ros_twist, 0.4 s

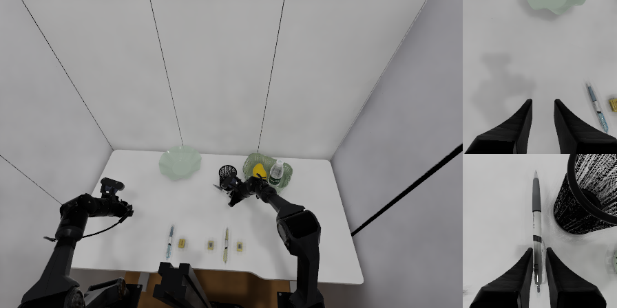R 408 -64 63, 26 42 -87, 85 -53 0, 14. L 265 329 190, 45 -12 -89, -26 -97 0, 24. Camera -83 -67 965, 63 2 -78, 5 -100 2

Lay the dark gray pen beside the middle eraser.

right_twist: {linear: {x: 0.000, y: 0.001, z: 0.000}, angular: {x: 0.00, y: 0.00, z: 0.00}}
right_gripper: {position: 0.009}
left_twist: {linear: {x: 0.000, y: 0.000, z: 0.000}, angular: {x: 0.00, y: 0.00, z: 0.00}}
left_gripper: {position: 0.025}
